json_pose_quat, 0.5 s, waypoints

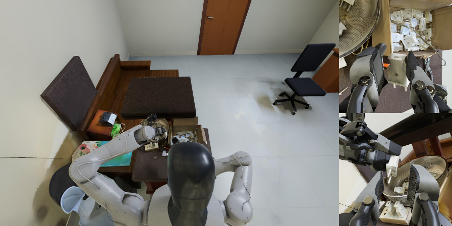R 423 46 204, 84 46 28, 55 -72 -43, 31. L 491 103 214, 57 -44 -69, -8 -87 49, 23. Camera -107 54 1078, 66 1 -75, -1 -100 -2
{"right": {"position": [0.423, 0.046, 0.204], "rotation": [0.376, -0.598, -0.011, -0.708], "gripper": 0.031}, "left": {"position": [0.491, 0.103, 0.214], "rotation": [0.253, 0.919, 0.037, 0.299], "gripper": 0.023}}

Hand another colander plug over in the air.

{"right": {"position": [0.423, 0.060, 0.207], "rotation": [0.372, -0.604, -0.006, -0.705]}, "left": {"position": [0.488, 0.099, 0.223], "rotation": [0.282, 0.900, 0.101, 0.318], "gripper": 0.005}}
